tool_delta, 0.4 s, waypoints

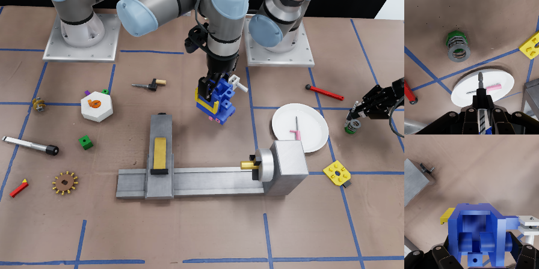R 75 651 514, 0 100 0, 64 0 77, 77. L 495 685 474, -63 77 -3, -25 -24 -94, 15. Camera 792, 5 87 49, 100 -5 0

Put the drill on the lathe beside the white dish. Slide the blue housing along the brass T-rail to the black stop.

R508485497500499474460 L484511523501506526486
